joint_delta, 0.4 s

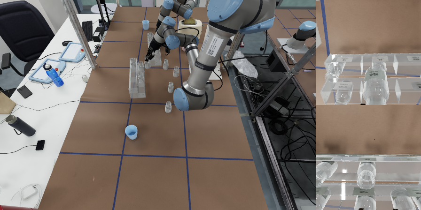R joints 29 -65 119 -95 91 -115, 428 -179 180, 34 2 -94, -8 100 -1, 48. L joints -29 -123 -117 -82 -82 106, 480 145 230, 50 2 -86, -5 100 0, 36. Camera 367 1110 1000, 2 -58 -82, -100 -3 -1

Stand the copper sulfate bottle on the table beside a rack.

R479442501557484514504 L581323571599559484464
